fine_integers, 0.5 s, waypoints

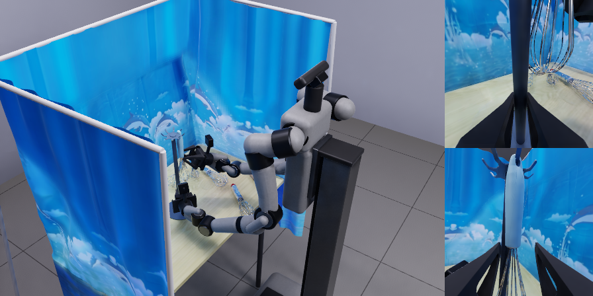R 477 121 268, 41 81 43, 88 -47 5, 47. L 472 166 108, 83 -56 -1, -56 -83 3, 17. Camera -577 1290 1378, 49 -67 -56, -81 -59 0
47740,12068,26750,-11187,-7295,-18329,4750,47209,16650,10796,18909,-5477,18651,1721

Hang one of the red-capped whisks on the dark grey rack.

47654,7414,27141,-11239,-7214,-18275,4866,47078,16643,10599,18936,-5464,18599,1209
